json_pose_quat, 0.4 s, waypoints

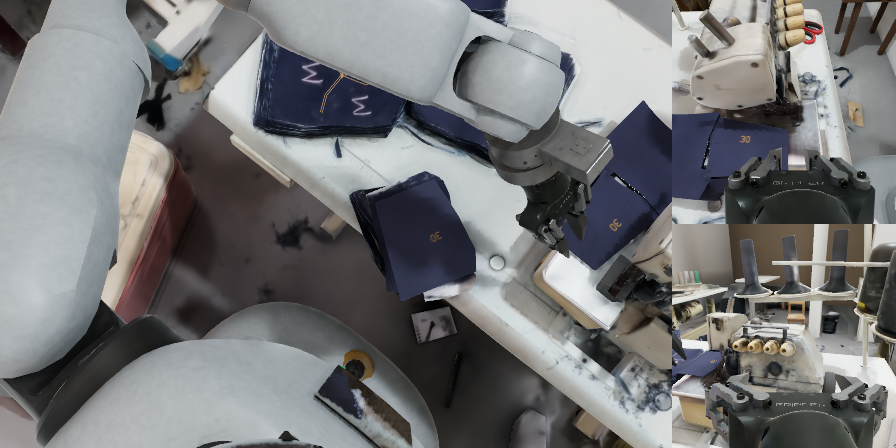R 296 -353 207, 94 22 -27, 22 -97 -1, 102. L 393 -96 146, -1 -59 -81, -100 2 0, 27. Camera 100 35 1043, 14 12 -98, 63 -78 0
{"right": {"position": [0.296, -0.353, 0.207], "rotation": [0.073, -0.792, -0.085, -0.601], "gripper": 0.102}, "left": {"position": [0.393, -0.096, 0.146], "rotation": [0.220, 0.667, -0.678, 0.216], "gripper": 0.027}}

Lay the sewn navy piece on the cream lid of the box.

{"left": {"position": [0.395, -0.099, 0.135], "rotation": [0.218, 0.669, -0.677, 0.215], "gripper": 0.026}}
